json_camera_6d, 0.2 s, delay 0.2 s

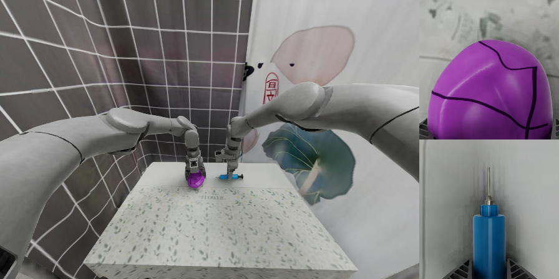R 125 240 780, 0 83 56, -1 -56 83, 28. L -89 248 783, 1 83 56, -99 8 -11, 107. Base. Camera 614, -1 -88 -48
{"right": {"position": [0.125, 0.240, 0.780], "rotation": [-1.000, 0.005, -0.003, -0.006, -0.557, 0.831], "gripper": 0.028}, "left": {"position": [-0.089, 0.248, 0.783], "rotation": [0.130, 0.551, -0.824, -0.991, 0.077, -0.105], "gripper": 0.107}, "base": [0.000, 0.000, 0.000]}

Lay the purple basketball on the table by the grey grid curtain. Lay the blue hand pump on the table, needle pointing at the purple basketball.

{"right": {"position": [0.127, 0.240, 0.782], "rotation": [-1.000, 0.012, -0.005, -0.011, -0.560, 0.828], "gripper": 0.022}, "left": {"position": [-0.092, 0.249, 0.784], "rotation": [0.128, 0.553, -0.823, -0.992, 0.072, -0.106], "gripper": 0.103}, "base": [0.000, 0.000, 0.000]}
